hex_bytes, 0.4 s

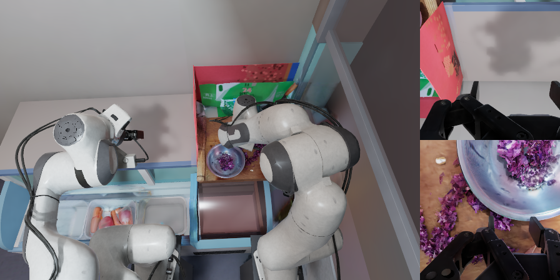R 113 1051 594, -2 100 2, -93 -2 38, 48. L -313 731 448, 0 88 48, -100 2 -3, 87. Camera 1136, -2 86 51, 100 2 0

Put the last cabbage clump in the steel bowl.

7737C981780080080072A800800800800800800016
